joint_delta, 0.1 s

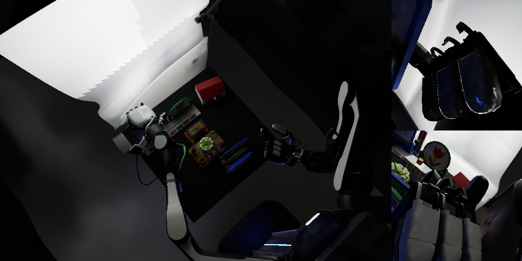R joints -84 -51 17 26 80 98, 294 -175 228, 91 -31 29, -42 -63 65, 26, tips 40 98 67, 43 45 73, 23 74 5, 38 72 -9, 49 71 -26. L joints 8 -87 101 64 28 5, 629 130 115, 1 -37 -93, 100 -4 2, 6, tips 35 -88 71, 34 -55 72, 17 -76 7, 31 -76 -4, 42 -79 -24. Camera 215 248 1392, 21 -19 -96, -68 -74 0

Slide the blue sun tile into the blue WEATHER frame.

R502500498497499497506t500500500i500500500 L512495506517493479494t500500500i500500500m500500500l500500500
